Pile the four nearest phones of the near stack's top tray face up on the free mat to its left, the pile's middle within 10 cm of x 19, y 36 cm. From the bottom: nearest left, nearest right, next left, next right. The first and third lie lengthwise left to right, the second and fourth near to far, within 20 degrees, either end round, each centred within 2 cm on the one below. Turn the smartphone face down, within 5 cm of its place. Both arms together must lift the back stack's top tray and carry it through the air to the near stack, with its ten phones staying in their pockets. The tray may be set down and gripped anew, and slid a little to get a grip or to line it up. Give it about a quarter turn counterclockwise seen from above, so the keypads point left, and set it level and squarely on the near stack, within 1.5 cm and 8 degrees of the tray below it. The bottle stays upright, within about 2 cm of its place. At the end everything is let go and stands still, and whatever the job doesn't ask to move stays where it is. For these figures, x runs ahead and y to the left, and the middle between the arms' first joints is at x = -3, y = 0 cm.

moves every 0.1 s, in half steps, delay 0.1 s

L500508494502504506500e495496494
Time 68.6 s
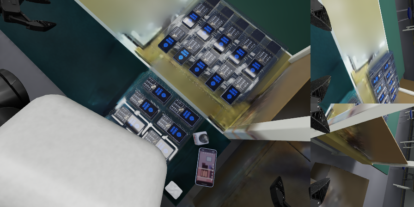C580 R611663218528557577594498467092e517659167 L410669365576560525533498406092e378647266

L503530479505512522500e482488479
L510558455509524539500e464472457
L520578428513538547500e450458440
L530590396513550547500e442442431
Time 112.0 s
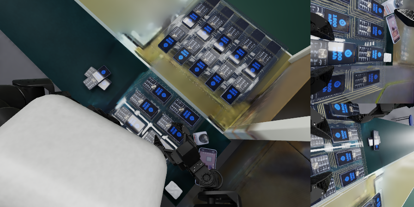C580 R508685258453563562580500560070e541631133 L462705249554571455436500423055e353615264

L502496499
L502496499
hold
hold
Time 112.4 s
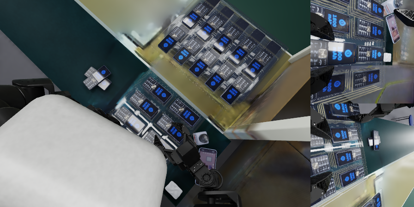C580 R508685258453563562580500560070e541631133 L462705249554571455436500423055e353615265

hold
L493506516498502501490e501504504
L477518563496504501490e506510516
L465520636495500497490e509516529
L460502695499496493490e511518535
L466476709505492488490e511516532
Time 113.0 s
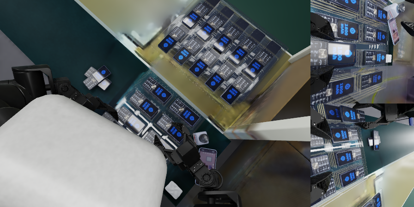C580 R508685258453563562580500560070e541631133 L457705264555566449434496425055e354617268

L478470657508492488490e506510523
L488486576506494495490e503504510
L497498521
hold
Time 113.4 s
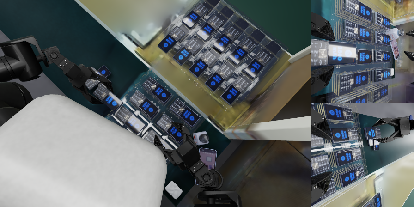C580 R508685258453563562580500560070e541631133 L453701288560564453437503423055e355618272

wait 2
L496506508e501502504
L482518525500500503490e506508513
L464532551e512514524
L450542574502500506490e517518533
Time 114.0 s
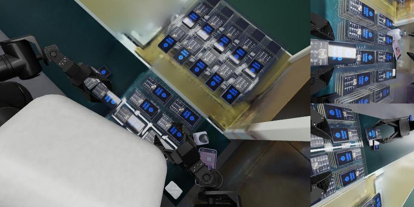C580 R508685258453563562580500560070e541631133 L451703292560565453437502423055e356619274

L440548590502498509490e519520539
L435542597504498507490e522518542
L432534596504496507490e521516540
L437526587504496507490e520512536
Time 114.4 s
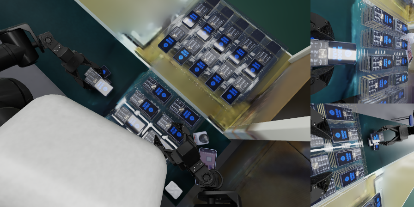C580 R508685258453563562580500560070e541631133 L439712309557568454437500422055e359623281

L450518568504496505490e514508530
L469510541e510504518
L486504517e504502507
L498500504
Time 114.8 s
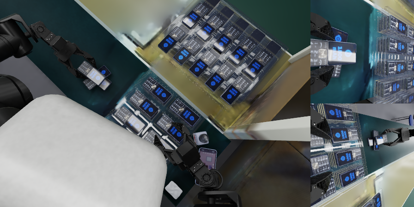C580 R508685258453563562580500560070e541631133 L430715320556570457439500421055e362624286

hold
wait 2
L509512492e503506497
L525534479e512520495
L529540476e513524494
